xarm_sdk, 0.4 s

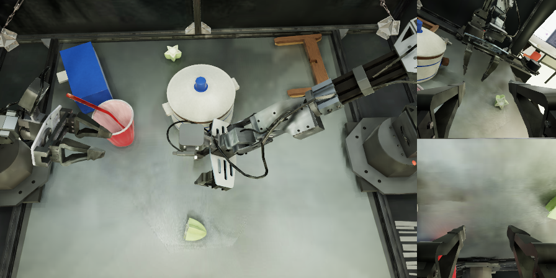R -43 5 68, -2 59 -81, -100 0 3, 54. L -24 191 181, -9 -98 -15, -88 1 47, 54. Camera -317 -14 778, 44 -1 -90, -3 -100 0
right.set_servo_cartesian([-43.2, 5.0, 67.8, 177.9, 35.9, -91.4])
right.set_gripper_position(850)
left.set_servo_cartesian([-23.6, 190.9, 181.2, 107.4, -60.2, -20.6])
left.set_gripper_position(850)

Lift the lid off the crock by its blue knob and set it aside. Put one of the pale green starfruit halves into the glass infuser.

right.set_servo_cartesian([-26.5, 2.8, 90.4, 179.2, 33.7, -92.6])
right.set_gripper_position(723)
left.set_servo_cartesian([-33.0, 177.3, 173.0, 118.1, -59.5, -30.9])
left.set_gripper_position(767)
